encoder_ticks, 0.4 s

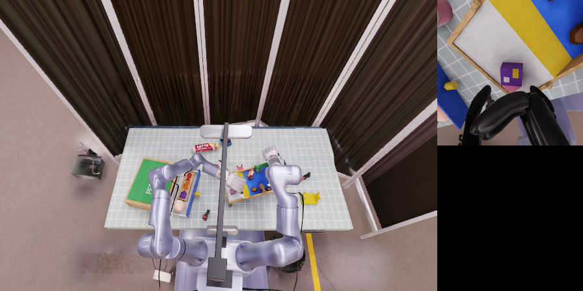R joints 109 -62 -39 -97 -1 23 -27, 477 -257 189, -28 5 -96, 94 24 -26, 20, tips -27 95 105, -49 112 132, -43 80 79, -55 82 65, -70 76 55. L joints -91 -86 -6 -57 -24 -50 142, 345 -58 141, -13 19 -97, -43 -90 -12, 56, tips 30 85 123, 51 127 140, 44 69 83, 55 73 67, 70 70 57. Camera -106 -2 1348, 51 3 -86, 4 -100 -1
3288,1346,1606,945,2034,2306,1735,20,-27,95,105,-49,112,132,-43,80,79,-55,82,65,-70,76,55,1010,1069,1977,1396,1780,1482,3669,56,30,85,123,51,127,140,44,69,83,55,73,67,70,70,57

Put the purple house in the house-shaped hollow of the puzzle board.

3288,1346,1606,945,2034,2306,1735,0,-27,95,106,-49,112,132,-43,80,79,-55,82,65,-70,77,55,1024,1034,1979,1427,1783,1481,3683,53,30,85,123,51,127,140,44,69,83,55,73,67,70,70,57
